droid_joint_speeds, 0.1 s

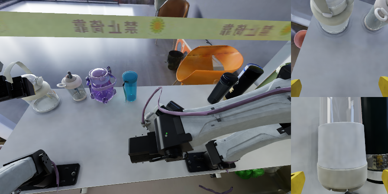R joints 90 84 53 -71 29 58, 82 -123 89, 48 -18 -86, 46 -78 43, 94. L joints 20 52 68 -76 0 0, 185 378 236, 46 17 -87, 35 -94 0, 93. Camera -95 -5 542, 64 -10 -76, -10 -99 5

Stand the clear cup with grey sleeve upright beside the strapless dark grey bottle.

[-0.20, 0.03, -0.26, 0.35, 0.02, -0.19, 0.01, 0.00, 0.00, 0.00, 0.00, 0.00, 0.00, 0.01]
